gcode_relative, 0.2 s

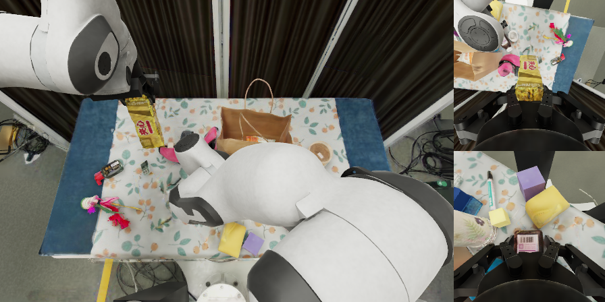R 340 -23 23, -32 -29 -90, -60 80 -4, 70. L 542 189 356, 5 4 -100, -12 99 3, 49. Camera 181 -35 883, 39 1 -92, 0 -100 -1

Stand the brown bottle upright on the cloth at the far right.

T1 G91 G1 X0.3 Y0.2 Z0.3 A0.0 B0.0 C0.0 S70.4
T2 G91 G1 X0.0 Y0.0 Z0.0 A0.0 B0.0 C0.0 S48.6
